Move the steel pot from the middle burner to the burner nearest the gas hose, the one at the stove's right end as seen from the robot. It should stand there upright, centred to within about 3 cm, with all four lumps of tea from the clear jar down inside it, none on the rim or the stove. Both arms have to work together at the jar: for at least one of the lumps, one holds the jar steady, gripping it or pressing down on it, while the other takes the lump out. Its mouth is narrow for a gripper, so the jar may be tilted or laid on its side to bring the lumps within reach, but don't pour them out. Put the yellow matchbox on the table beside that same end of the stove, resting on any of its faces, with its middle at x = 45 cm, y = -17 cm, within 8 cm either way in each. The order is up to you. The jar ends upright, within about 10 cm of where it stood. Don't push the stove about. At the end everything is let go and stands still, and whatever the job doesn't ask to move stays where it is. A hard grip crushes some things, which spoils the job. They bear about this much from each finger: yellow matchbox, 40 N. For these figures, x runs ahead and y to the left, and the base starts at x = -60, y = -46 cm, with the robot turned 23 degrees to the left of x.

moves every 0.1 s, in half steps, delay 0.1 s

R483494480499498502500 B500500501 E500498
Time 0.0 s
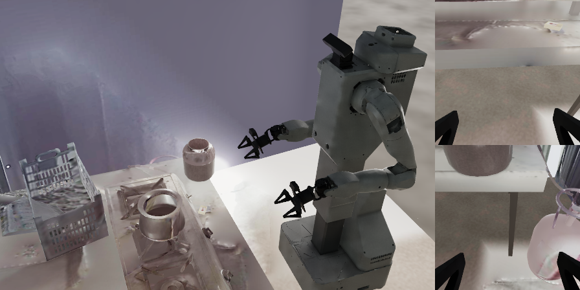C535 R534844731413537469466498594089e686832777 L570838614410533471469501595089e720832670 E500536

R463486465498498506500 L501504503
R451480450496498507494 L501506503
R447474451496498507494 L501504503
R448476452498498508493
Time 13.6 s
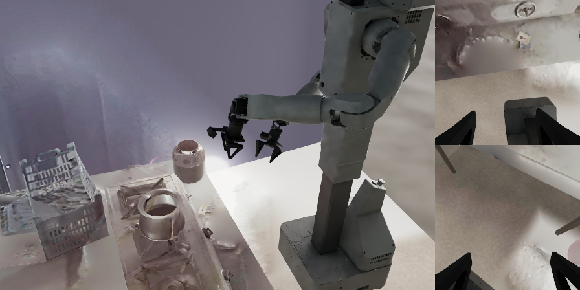C535 R557819681458571444420500560076e653769791 L513764615478597495479500598056e621693570 E500554

B518507500
B518508500
B518508500
B518508500
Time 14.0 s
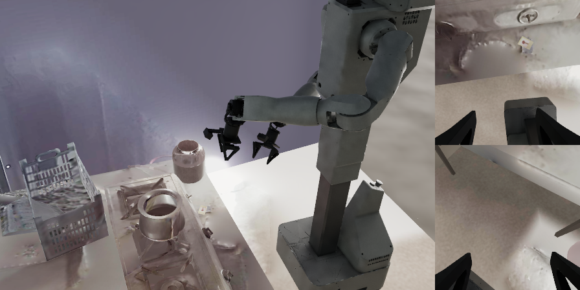C535 R553819678458571444420500560076e650769788 L509764612478597495479500598056e617693567 E500554

B519507500
B519507500
B519507500
B519507500
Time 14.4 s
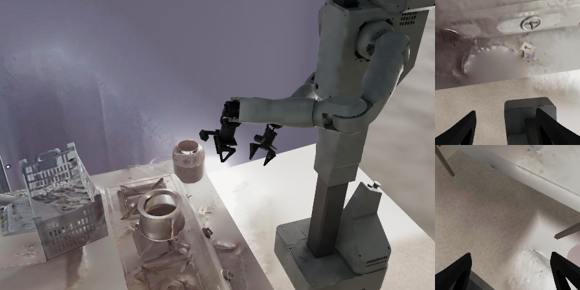C535 R549819675458571444420500560076e646769785 L505764609478597495479500598056e613693564 E500554

B518508500
B518508500
B518508500
B518508500
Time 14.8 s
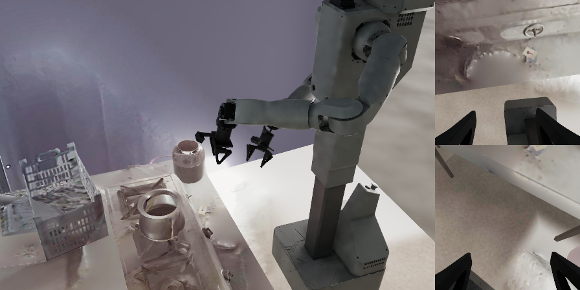C535 R546819672458571444420500560076e642769782 L501764606478597495479500598056e609693561 E500554

B519507500
B519507500
B519507500
B519507500
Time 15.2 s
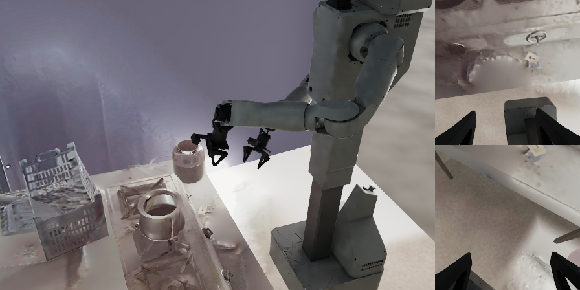C535 R542819669458571444420500560076e638769779 L497764603478597495479500598056e605693558 E500554

B518508500
B518508500
B518508500
B518507500
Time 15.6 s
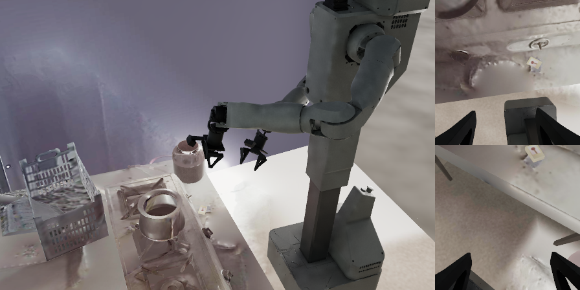C535 R538819666458571444420500560076e634769776 L494764600478597495479500598056e601693555 E500554

B519507500
B519507500
B519508500
B518508500
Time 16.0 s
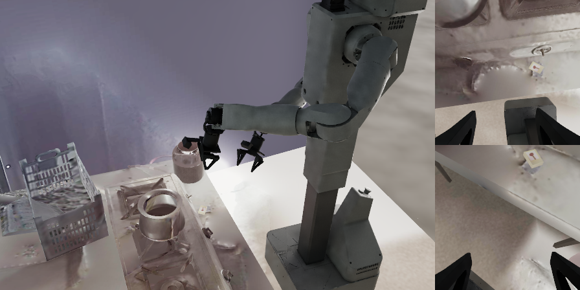C535 R534819663458571444420500560076e630769773 L490764597478597495479500598056e597693552 E500554

B518508500
B518507500
B518507500
B519507500
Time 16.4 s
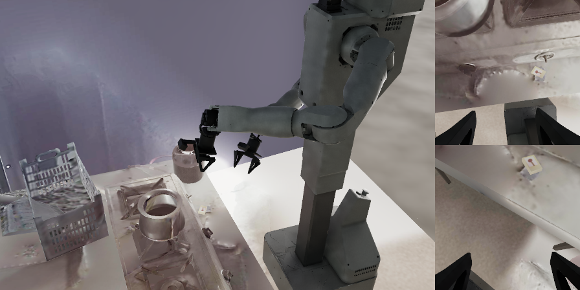C535 R530819660458571444420500560076e626769770 L486764594478597495479500598056e594693549 E500554

B519507500
B519508500
B519508500
B518508500
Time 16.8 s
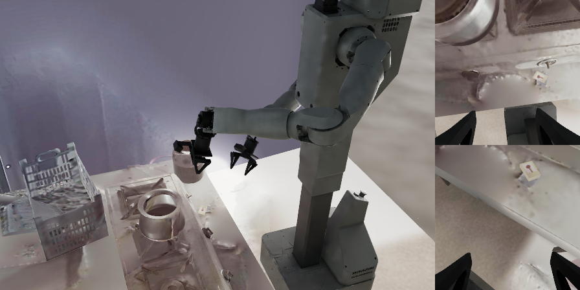C535 R526819657458571444420500560076e622769767 L482764591478597495479500598056e590693546 E500554

B518508500
B518507500
B518507500
B519507500
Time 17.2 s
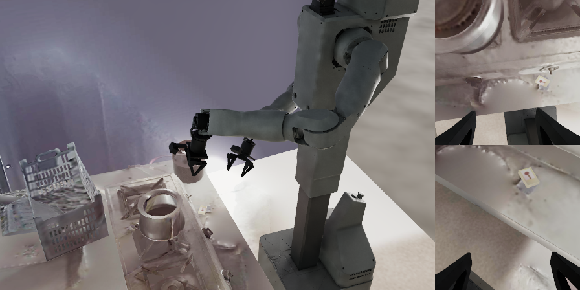C535 R522819654458571444420500560076e619769764 L478764588478597495479500598056e586693543 E500554

B519507500
B519508500
B518508500
B518508500
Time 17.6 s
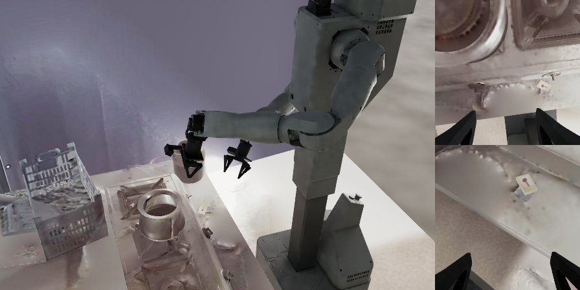C535 R518819651458571444420500560076e615769761 L474764585478597495479500598056e582693540 E500554

B518508500
B518507500
B519507500
B519507500
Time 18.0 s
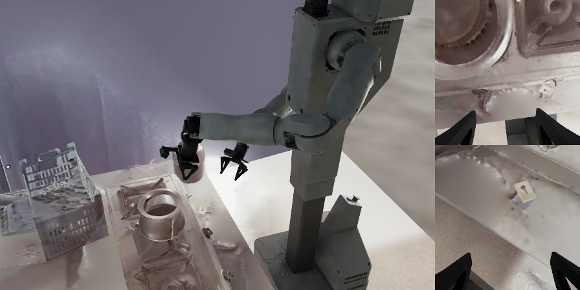C535 R514819647458571444420500560076e610769757 L470764581478597495479500598056e577693536 E500554

B519507500
B519508500
B518508500
B518508500
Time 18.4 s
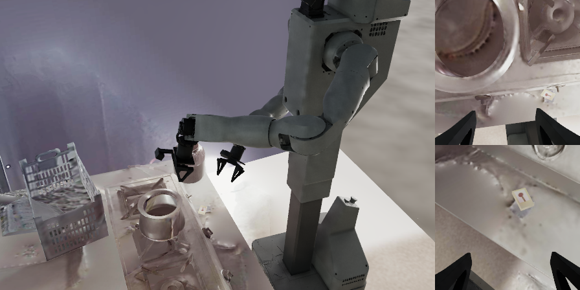C535 R510819645458571444420500560076e607769755 L466764578478597495479500598056e574693534 E500554

B518507500
B518507500
B519507500
B519508500
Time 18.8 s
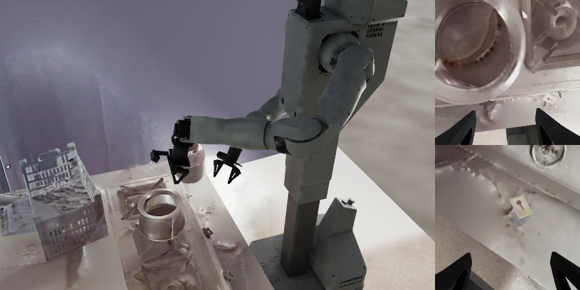C535 R506819642458571444420500560076e603769751 L462764575478597495479500598056e570693531 E500554

B519508500
B519508500
B518507500
B518507500
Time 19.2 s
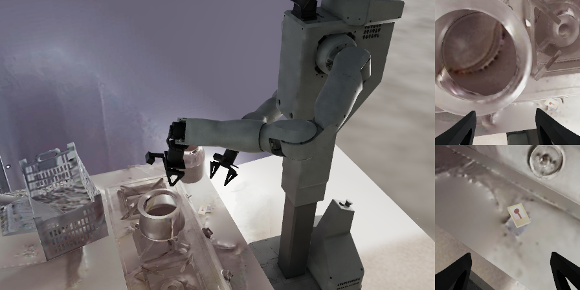C535 R502819638458571444420500560076e599769748 L458764572478597495479500598056e566693528 E500554

B514506500
B509504500
B505503500
hold
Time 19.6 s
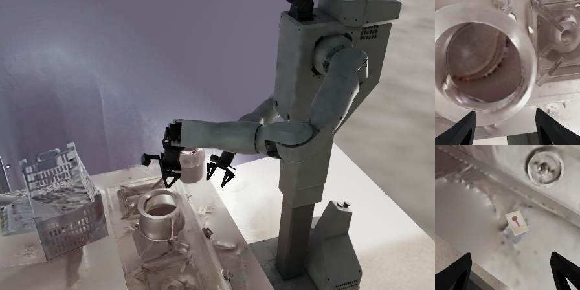C535 R499819636458571444420500560076e596769746 L455764570478597495479500598056e563693525 E500554

hold
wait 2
R485512495501490498500 L501502503500512506500
R475526494503482497500 L503506503499520510500
R459526497504482499500 L511510506499520510500
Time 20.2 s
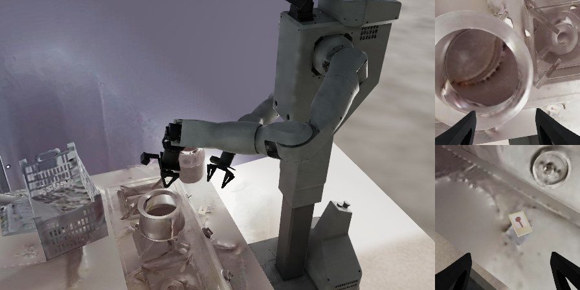C535 R500822634462572442417502556076e593769746 L454764571475597496485500599056e563693525 E500554

R463508503503492503500 L511510497501510504500e512484489
R475506500501494503500 L509508499499510504500e508482490
R485510495502492501500 L500496500498510506500
R491516495503490497500 L491484503499510508500
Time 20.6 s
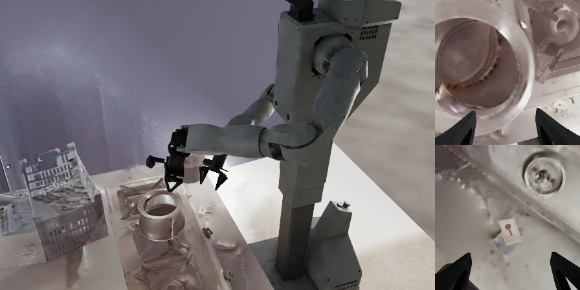C535 R493824634465572440414500550076e583769747 L457769571472596498494500600056e566693523 E500554

R485512499503492499500 L499492502500508506500
R479506499502494501500 L504500499501508504500
R480504498501494503500 L504502499501508504500
R484506499502492501500 L503502499499508504500
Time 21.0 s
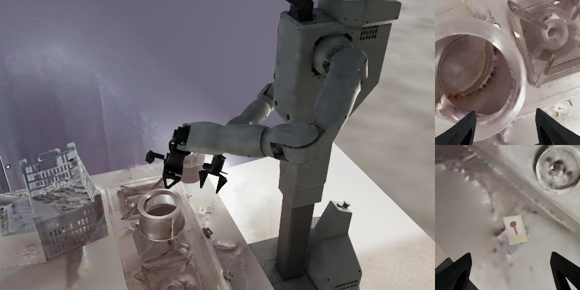C535 R492828633470574440411501546076e579768747 L456766572466594500501500600056e568692522 E500554

R490506499502494501500 L506504502499506502500
R491502501 L506502502
R496498501
hold
